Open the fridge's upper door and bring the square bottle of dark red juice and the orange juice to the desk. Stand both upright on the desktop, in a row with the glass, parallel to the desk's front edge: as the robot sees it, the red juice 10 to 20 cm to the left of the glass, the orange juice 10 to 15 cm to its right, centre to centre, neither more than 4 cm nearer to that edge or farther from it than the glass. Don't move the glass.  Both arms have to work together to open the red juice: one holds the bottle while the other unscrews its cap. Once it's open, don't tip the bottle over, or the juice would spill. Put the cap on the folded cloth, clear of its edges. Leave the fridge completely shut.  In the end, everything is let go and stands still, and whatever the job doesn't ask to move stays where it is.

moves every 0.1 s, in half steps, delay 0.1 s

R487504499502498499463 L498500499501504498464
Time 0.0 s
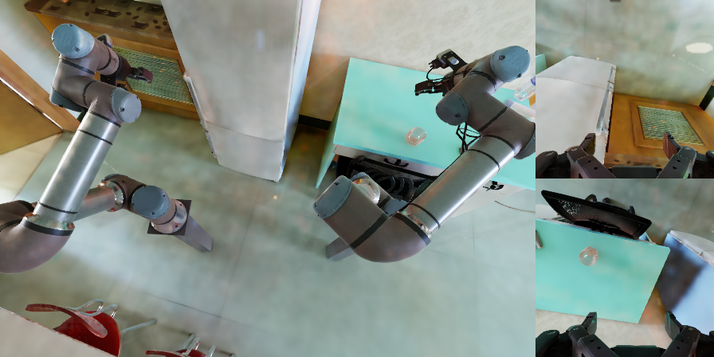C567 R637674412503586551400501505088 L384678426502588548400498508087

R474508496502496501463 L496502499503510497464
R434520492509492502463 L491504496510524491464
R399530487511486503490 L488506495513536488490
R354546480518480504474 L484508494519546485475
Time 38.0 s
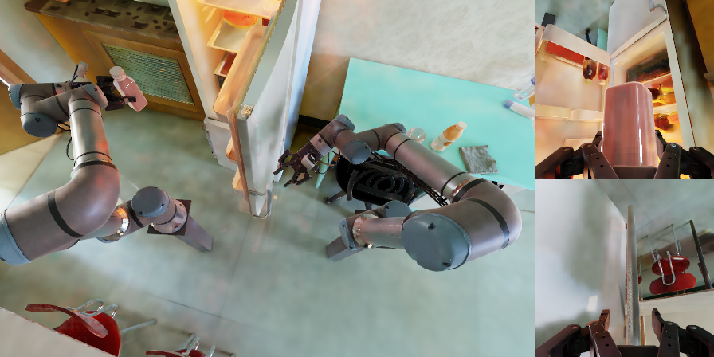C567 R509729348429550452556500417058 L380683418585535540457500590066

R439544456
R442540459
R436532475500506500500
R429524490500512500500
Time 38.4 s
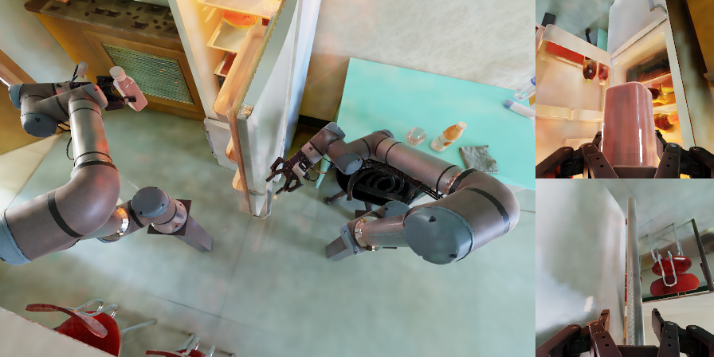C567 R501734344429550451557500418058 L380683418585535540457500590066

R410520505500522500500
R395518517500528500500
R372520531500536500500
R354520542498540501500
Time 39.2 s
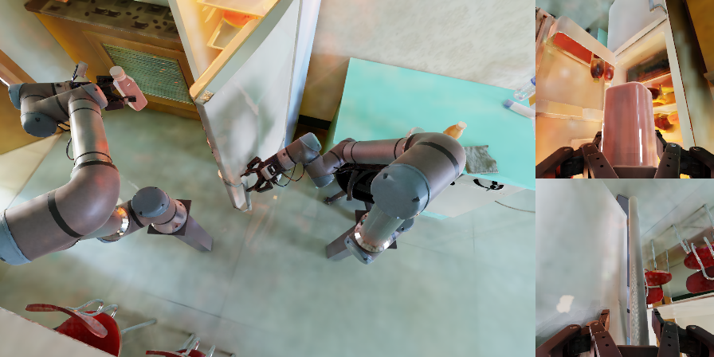C567 R471739352419551473532500405058 L380683418585535540457500590066

R332524602501554502500
R335524611501554502500
R344524623501554502500
R350524630499554502500
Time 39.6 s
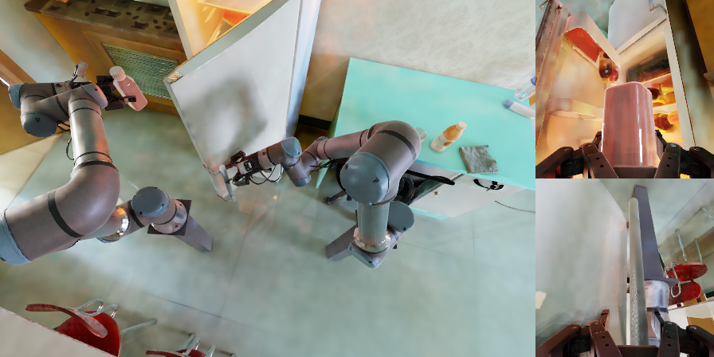C567 R451742365415551491510501401058 L380683418585535540457500590066

R359524640499554502500
R365526647501554502500
R375526655501554502500
R383526661501554502500
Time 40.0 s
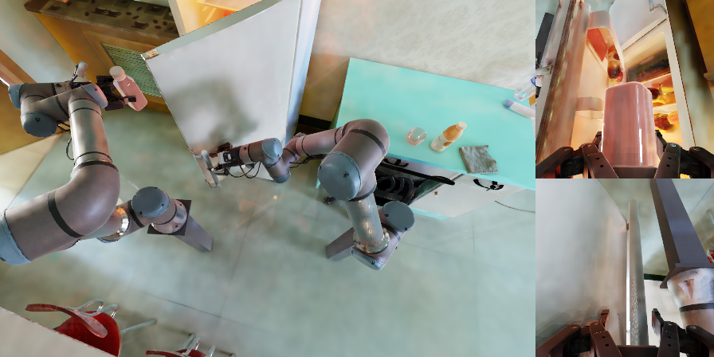C567 R433745382414551511488500401058 L380683418585535540457500590066

R393526668501554502500
R403526674500554500500
R414526679500554500500
R424526683500552500500
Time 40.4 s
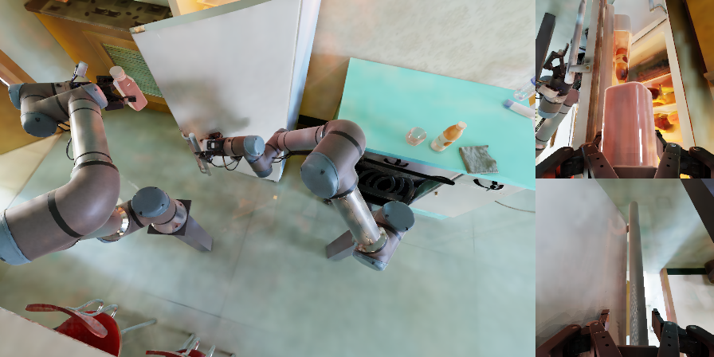C567 R420748402419550530466501406058 L380683418585535540457500590066

R435526688500552500500
R445528692500552500500
R456528695500554500500
R467528699500554500500
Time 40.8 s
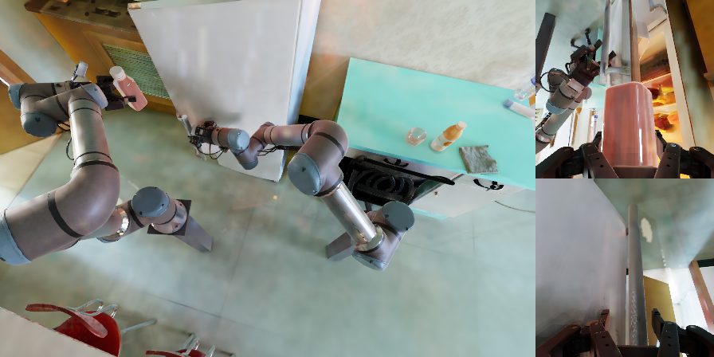C567 R413751421426550544449501414058 L380683418585535540457500590066

R480526691500552500500
R490524683500550500500
R497522656500542500500
R503518631500536500500
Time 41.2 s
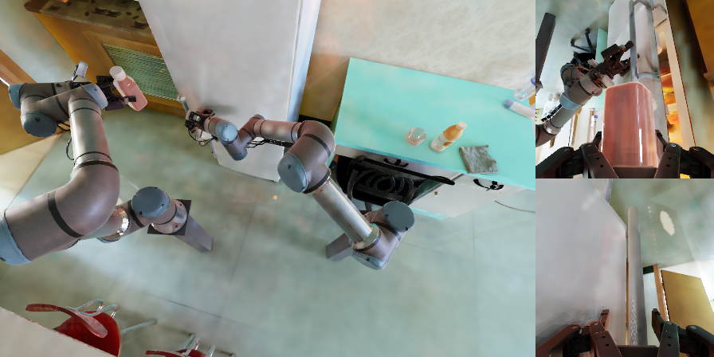C567 R409754447438550561430501428058 L380683418585535540457500590066

R507516606500528500500
R508512585500522500500
R512512577500520500500
R512510569500518500500
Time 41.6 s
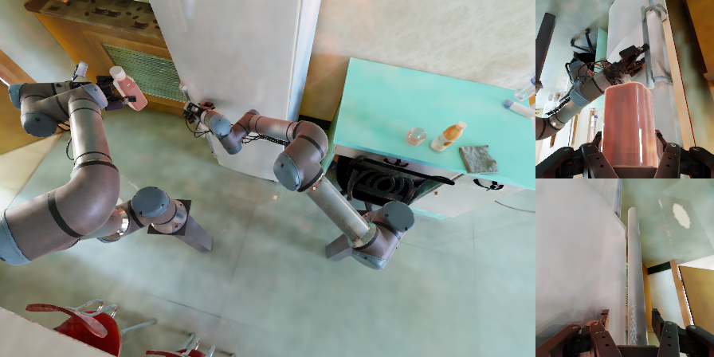C567 R410756459445550567423501437058 L380683418585535540457500590066

R511510557500514500500
R511508551500514500500
R510506537500510500500
R507506525500506500500
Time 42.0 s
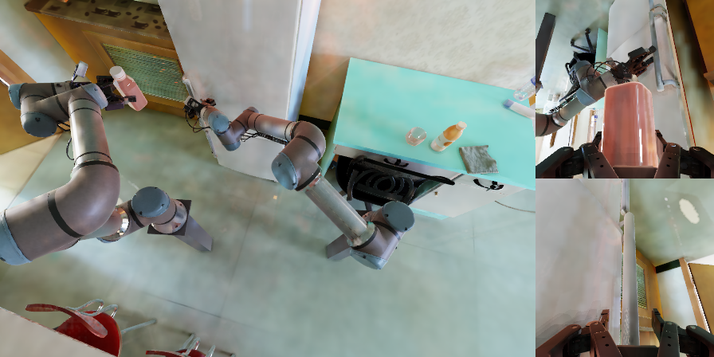C567 R410757465449550570419501441058 L380683418585535540457500590066

R506504515
R504504509
R504504507
R503502505
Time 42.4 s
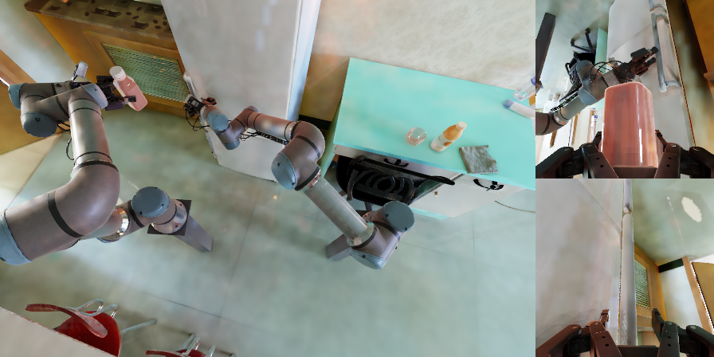C567 R411757466450550571419501442058 L380683418585535540457500590066

R503502503
hold
hold
hold
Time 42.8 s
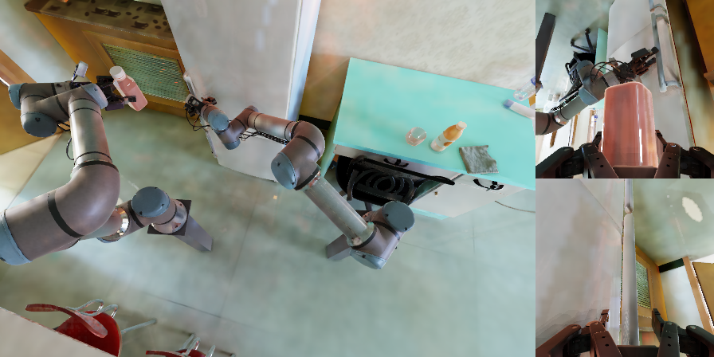C567 R411757467450550571418501442058 L380683418585535540457500590066

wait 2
R506494490
R513488480
R530466455
R544442433
R564426411500502500500
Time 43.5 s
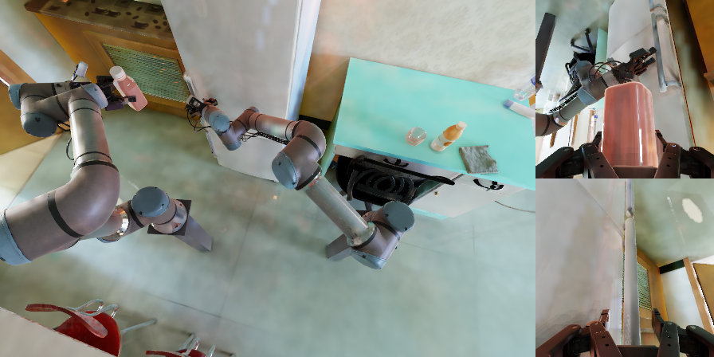C567 R414756464451551571418501442058 L380683418585535540457500590066

R582414396498504501500
R608404389493508498500 L513502501
R630396388489512497500 L526504504500502500490
R653392390484516494500 L563510504
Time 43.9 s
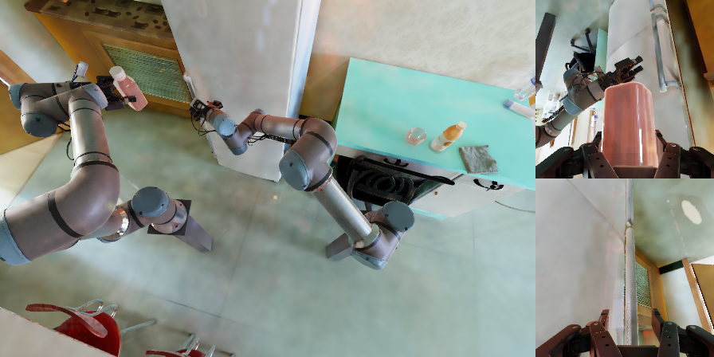C567 R424747452453552571417501444058 L381683418585535540457500590066

R673388393479522491500 L595514506500504500490
R685388394477524490500 L626520508500506500490
R692388396474526488500 L649522509500508500490
R697390399472528489500 L669526508502508499490
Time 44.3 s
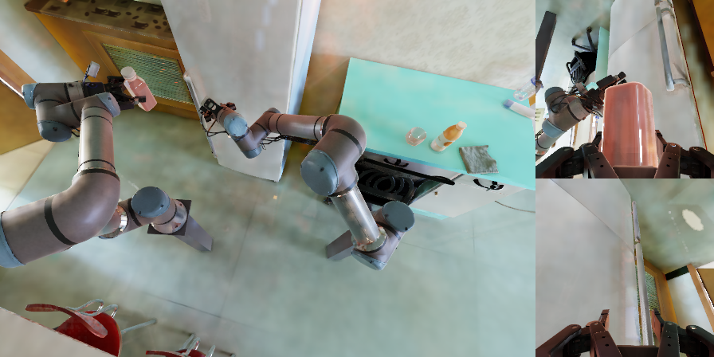C567 R445734439461560570412499452058 L392686420586535538459500591066

R702392404472528489500 L683528506502508499490
R708396411470528487500 L701532503501506498490
R712400418468530488500 L715536502501506498490
R720406430464530489500 L725544497
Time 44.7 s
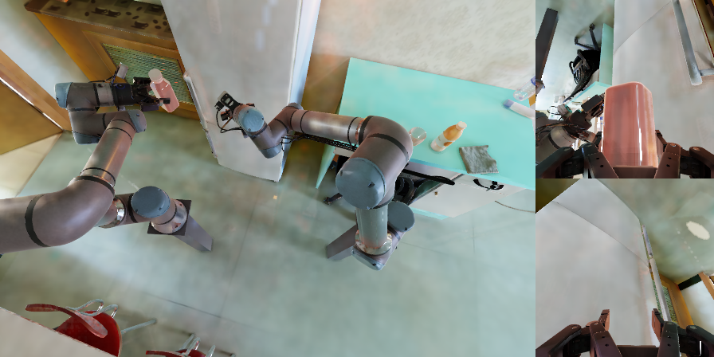C567 R469721429473571565407499463058 L415690421587535535462500593066

R724412440462530489500 L732546493
R729422453459532492500 L732550487501502496490
R732428464457532493500 L733554483
R736438478455532493500 L732558477
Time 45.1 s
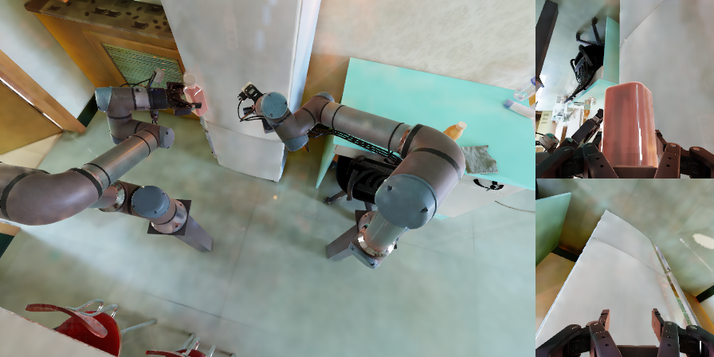C567 R496711423484581556403498475058 L443696421587535534464500593066

R737444490453532496500 L730562471
R738452502451532496500 L729566465
R739458512451532496500 L728568461
R739462520450532499500 L727572457500498500490
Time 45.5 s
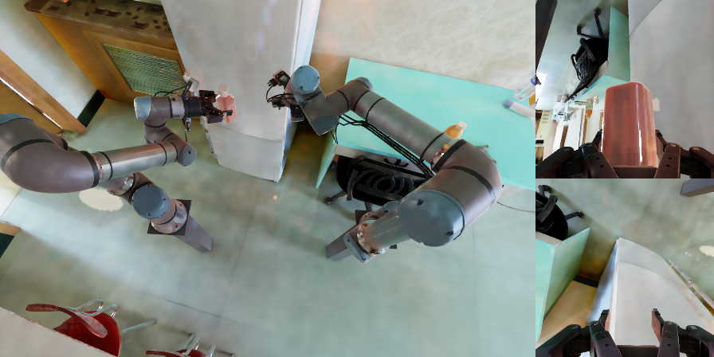C567 R525705422493591540401497489058 L470704418588534534464500593066

R738464527450534499500 L725574458
R738472531452532500500 L725576460500496500490
R738476531454532499500 L728574463
R738486533459530500500 L728574471
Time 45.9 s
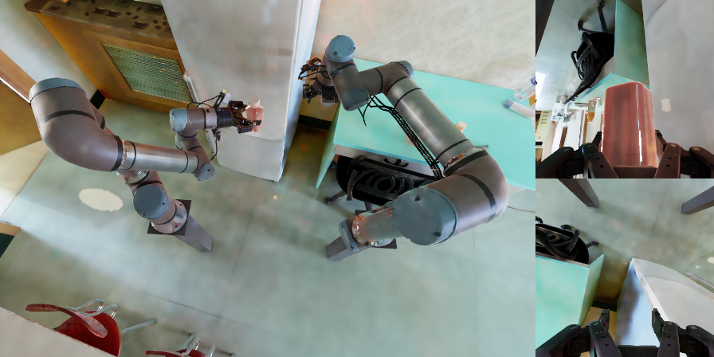C567 R554702426499598521400498504058 L497713413587535535463500593066

R738494531463528501500 L730574479499496498490
R738506531469524502500 L731572489
R738518531475522500500 L731572498
R735532530482518501500 L732570510
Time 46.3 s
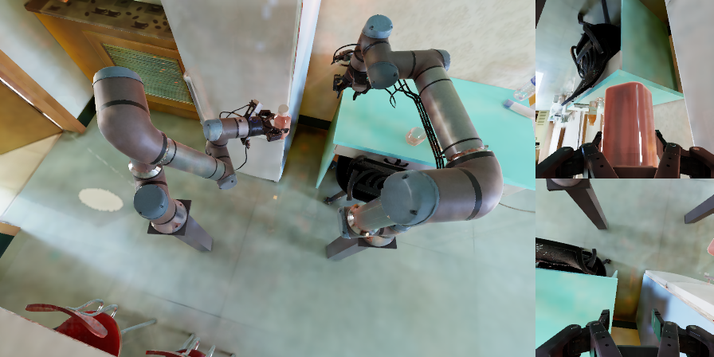C567 R583702430500600506401499515058 L525722411587535536462500592066

R735542528488516501500 L733568520
R732552526492512500500 L732566533
R732560524496512501500 L730566541
R713560523498510501500 L728564550
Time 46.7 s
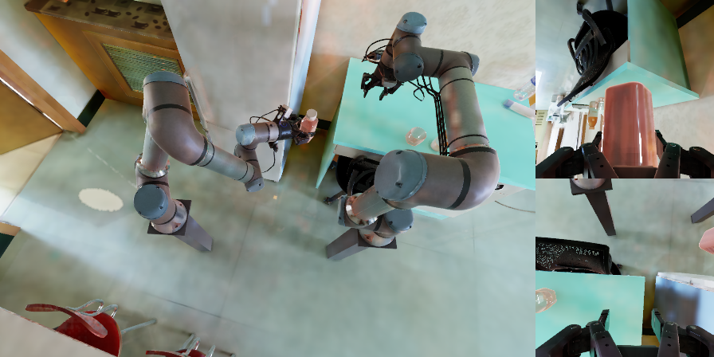C567 R607707434501600501402500521058 L549729413587534536462500592066

R698556521500508500500 L728562556
R655544517500506500500 L726560559
R619534512 L727560561
R576522507 L725560561
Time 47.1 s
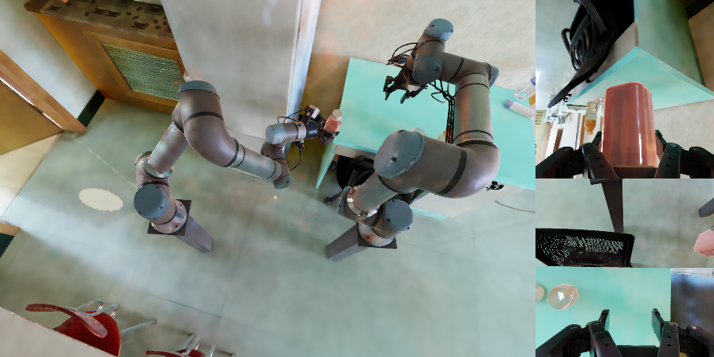C567 R631713436500600500403500525058 L577737420587534536462500592066

R545512505 L725560563
R523506502 L725560563502502499490
R511502501 L723560564
R506500500 L717562563
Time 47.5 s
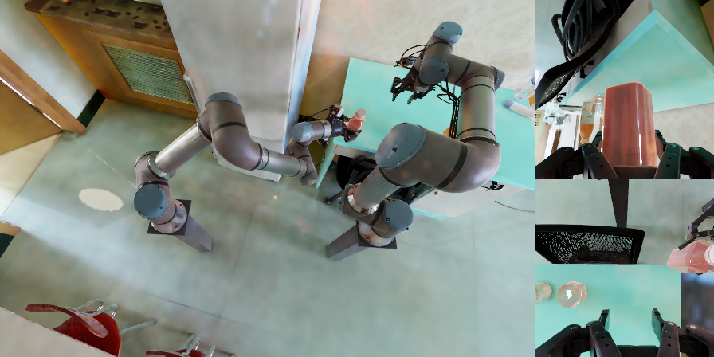C567 R638715437500600500403500526058 L604744427587534536462500592066

L708566561
L678574555
L649580548
L607576536
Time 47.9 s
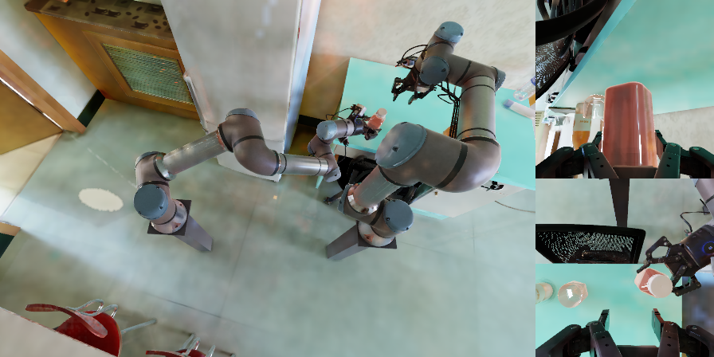C567 R639715437500600500403500526058 L632753435587534535463500593066

L573570526
L543556516
L523544510
L512528505
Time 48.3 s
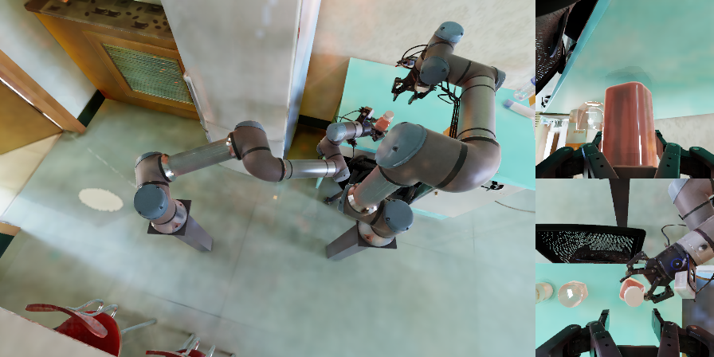C567 R639715437500600500403500526058 L640761438587534535463500593066

L505518505
L501508504
L501504502
hold
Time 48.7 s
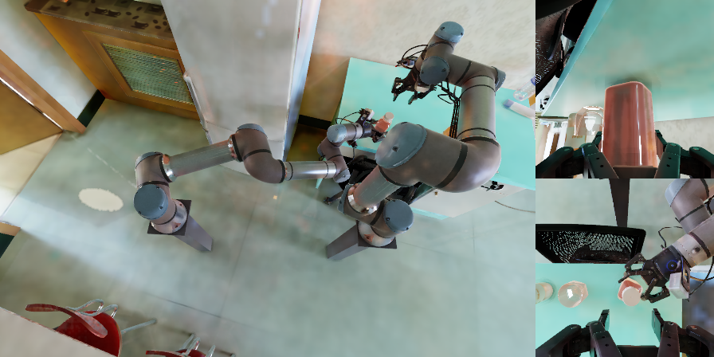C567 R639715437500600500403500526058 L641764438587534535463500593066

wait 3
R498508501
R498516501 L499500502
R496542499 L499502502
R493564498 L500504500
R491594498
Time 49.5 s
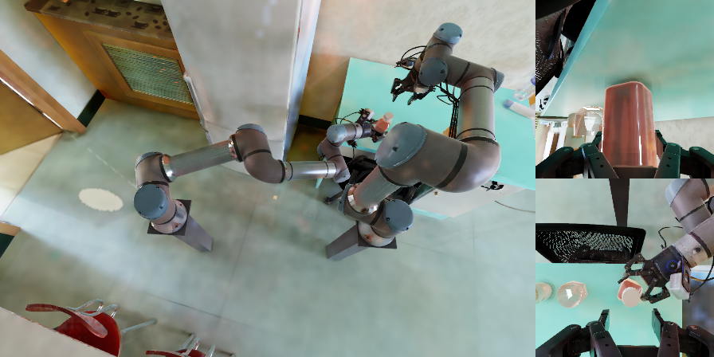C567 R638718437501600501403500526058 L641764438587534535463500593066

R491616496
R493620498
R495620497
R498598499
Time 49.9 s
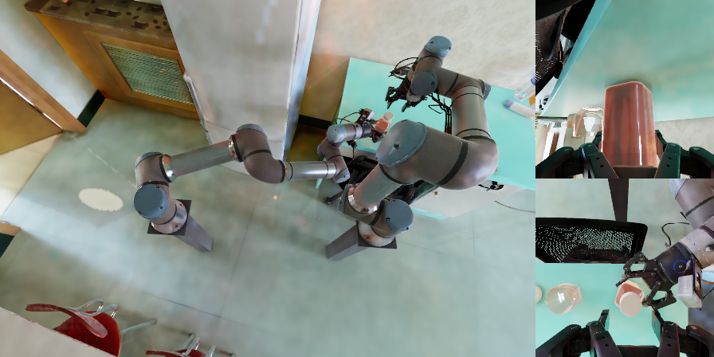C567 R637731437501600501403500526058 L641764438587534535462500593066

R498578499
R498552499
R500532500
R500518500
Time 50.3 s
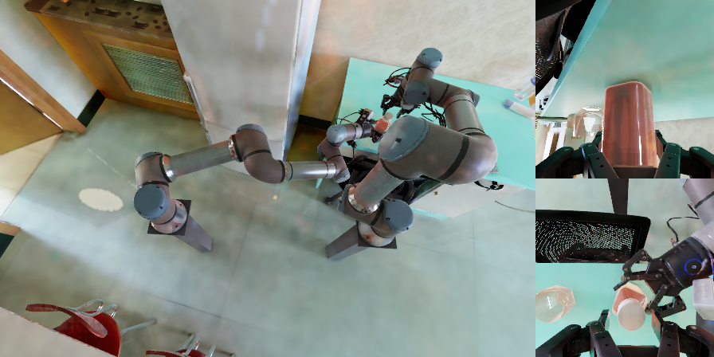C567 R637739437501600501403500526058 L641764438587534535462500593066

R500510500
R500506500
R500504500
hold
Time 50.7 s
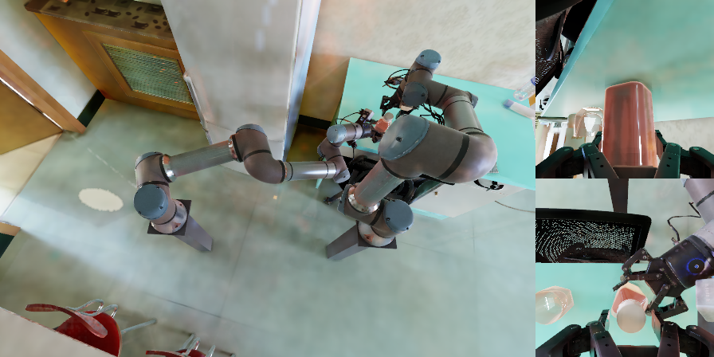C567 R637740437500600501403500526058 L641764438587534535463500593066

hold
hold
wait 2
R500500500500500500460
R500498500500500500460
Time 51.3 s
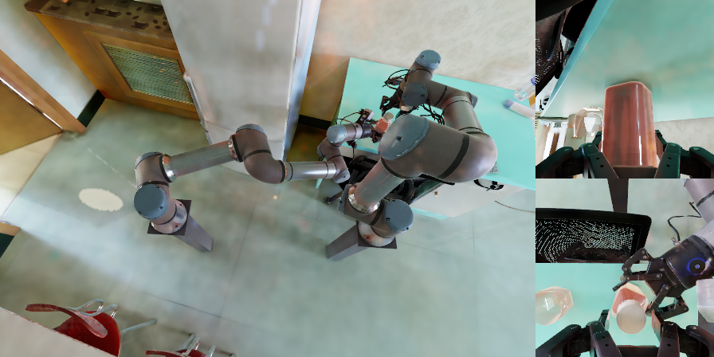C567 R637741437500600500403500526058 L641764438587534535463500593066

R500498500500500500460
hold
R500498500500486500460
R500498500500470500461
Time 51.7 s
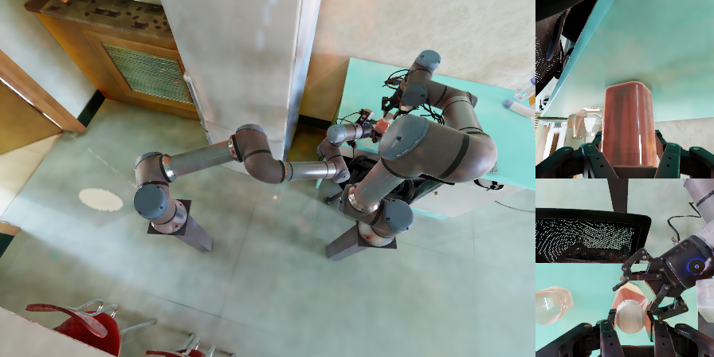C567 R637741437500600500403500525039 L641764438587534535463500593066

R500498500500430500461
R500498500500392500461
R500498500500358500490
R500498500500334500490
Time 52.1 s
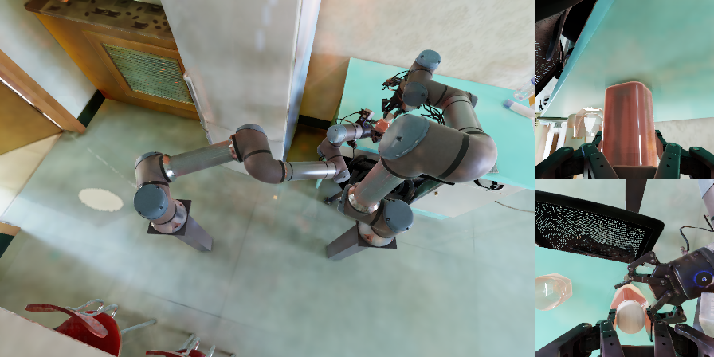C567 R637741437500600500400500494039 L641764438587534535463500593066

R502498499500320500490
R502498499500312500490
R502498499499306498490
R502498499499300498490
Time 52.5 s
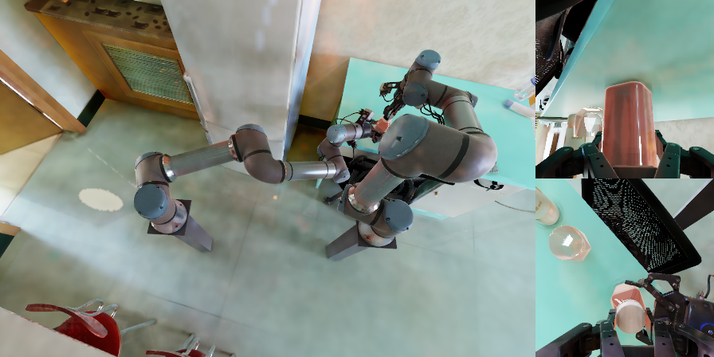C567 R637741437500600500428500431039 L641764438587534535463500593066

R502498499499294498490
R502498499499290498490
R500498500499288498490
R500498500500286500490
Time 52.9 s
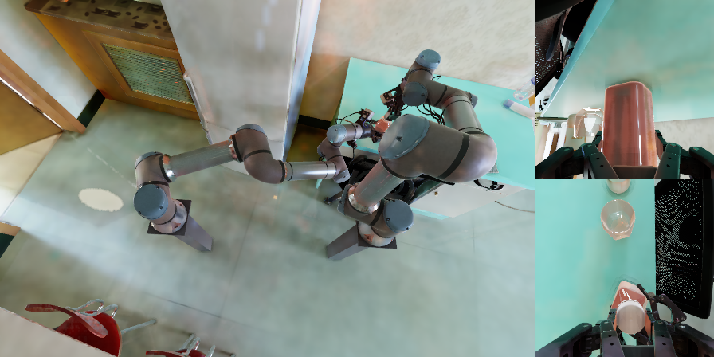C567 R637740437500600500490500401039 L641765438587534535462500593066

R499502498498312501490
R499504498498338501490
R499504498498378501490
R499504498498418501490
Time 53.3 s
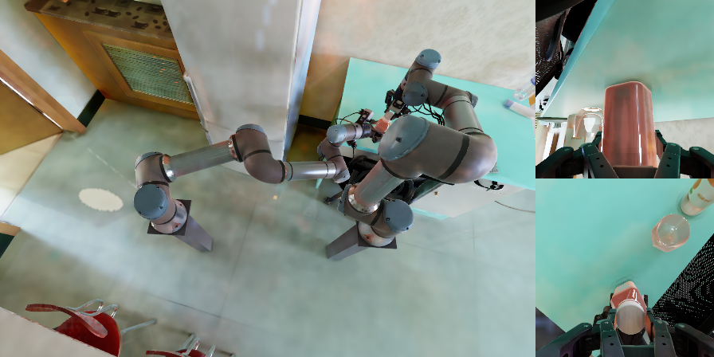C567 R637740437501600501549500413040 L641765438587534535462500593066

R499504498498454501490
R499504498498478501490
R499504498498490501490
R499504498
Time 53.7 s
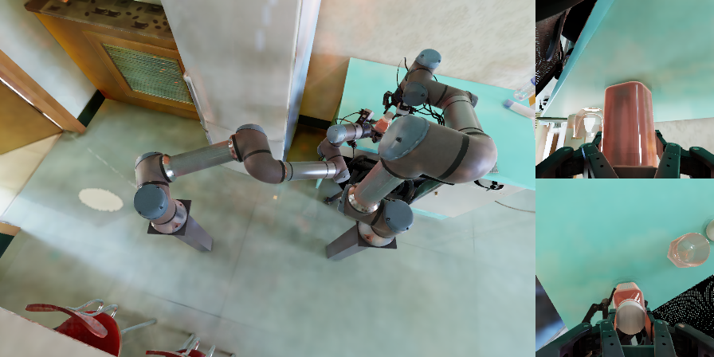C567 R637740437500600500570500429040 L641765438587534535462500593066

R499504498
R499504498
R499490498
R499478498
R499444498
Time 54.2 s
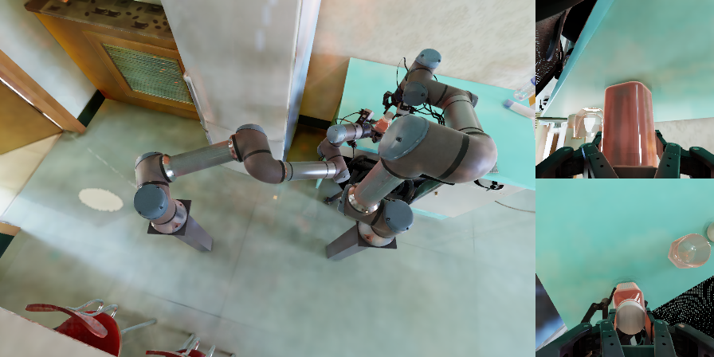C567 R637739437500600500571500429040 L641764438587534535463500593066

R499414498
R517398494
R534396489502496499490
R583420476502492499490
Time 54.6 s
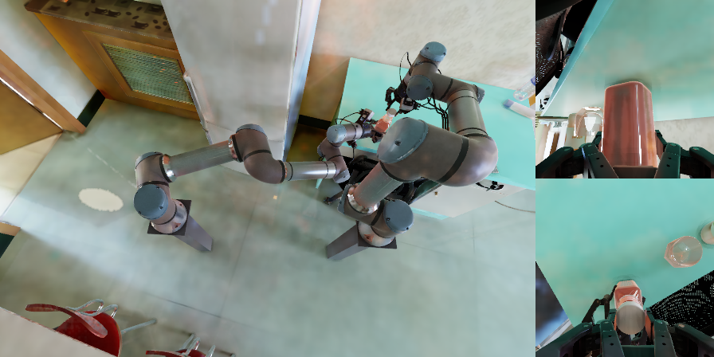C567 R638730436500600499571499429040 L641764438587534535463500593066

R625444465502488499490
R668466454502484499490
R698482444502482499490
R720490439500480500490
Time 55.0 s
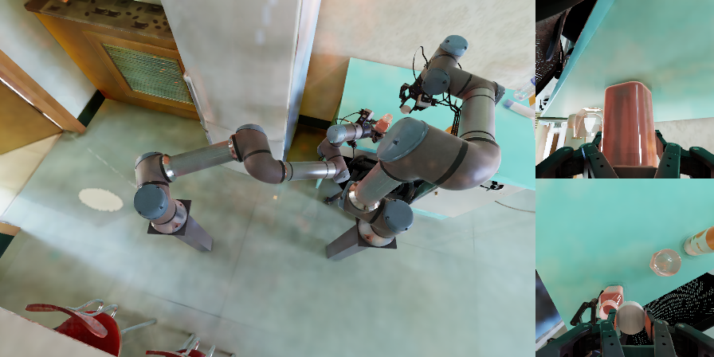C567 R653724432500600500574500433040 L641765438587534535463500593066

R731494434500480500490
R737498432500480500490
R738498430500480500490
R738498430500480500490
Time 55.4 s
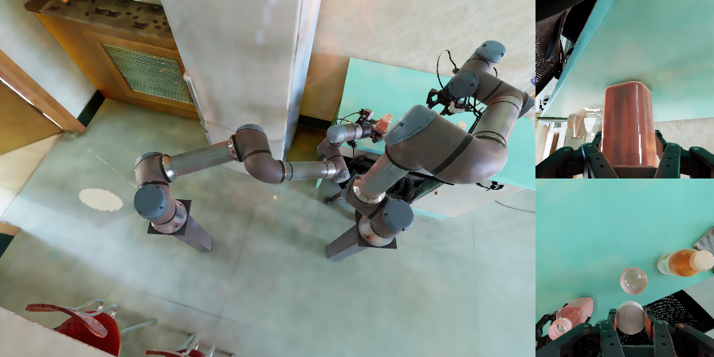C567 R681723425500600500580500440040 L641765438587534535462500593066

R740498429500478500490
R740500429500478500490
R740500429500478500490
R740500429500478500490
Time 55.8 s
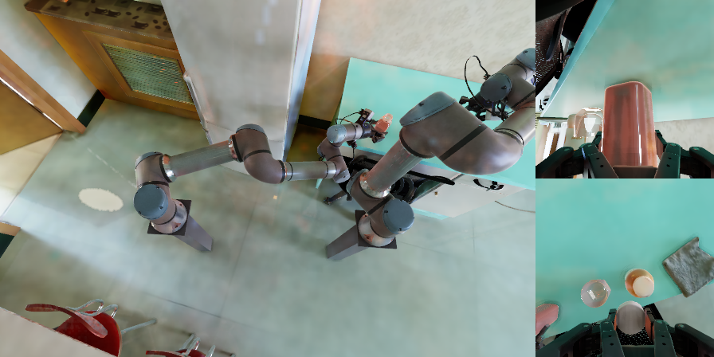C567 R710723417500600500585500447040 L641764438587534535462500593066

R740500429500478500490
R729522434500480500490
R717542437500482500490
R677592448500486500490
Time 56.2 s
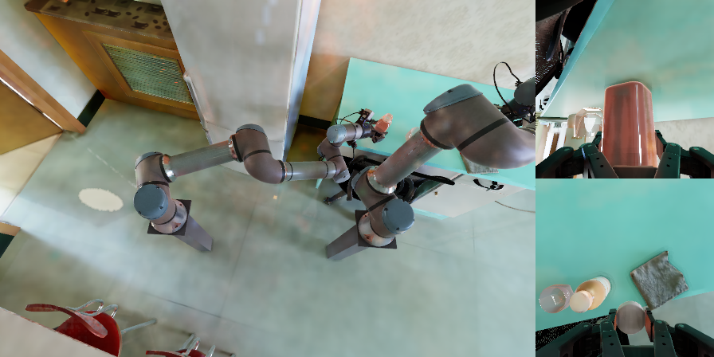C567 R738724409500600500589500455040 L641764438587534535462500593066

R640636459500488500490
R594680471502492499490
R558710483
R529714490
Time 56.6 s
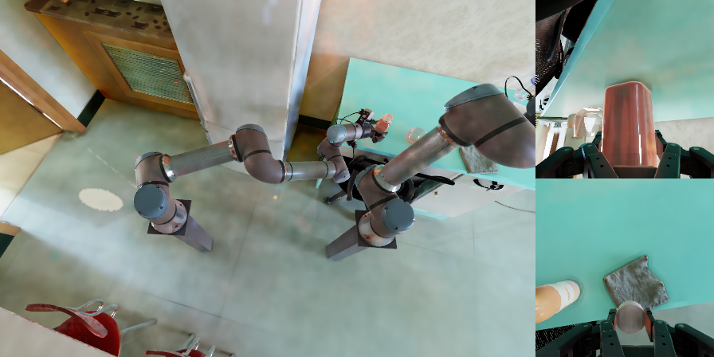C567 R754741404500600500591500459040 L641764438587534535462500593066

R513708495
R505678497
R501650498
R499614498
